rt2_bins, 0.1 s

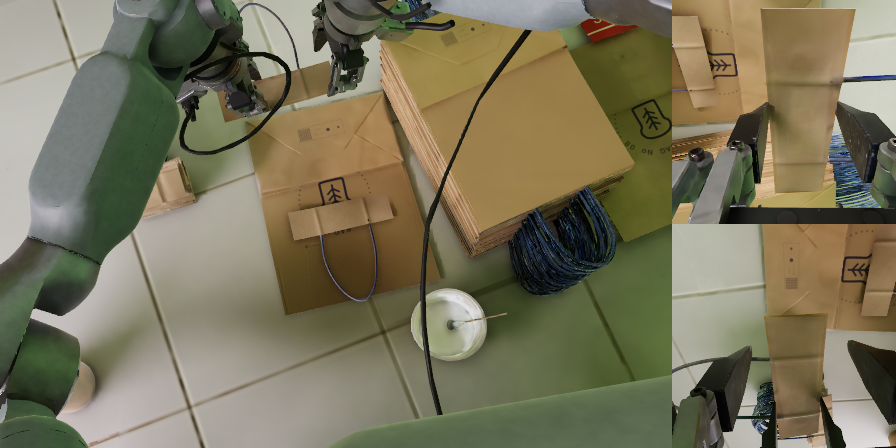R 577 -10 244, 4 21 -98, -99 -12 -7, 65. L 569 78 218, 12 -25 -96, 99 12 9, 44. Camera 109 51 1201, 26 -4 -96, -16 -99 0

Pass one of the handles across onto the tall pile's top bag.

0 129 129 124 128 128 128 90 128 128 128 128 128 128 173
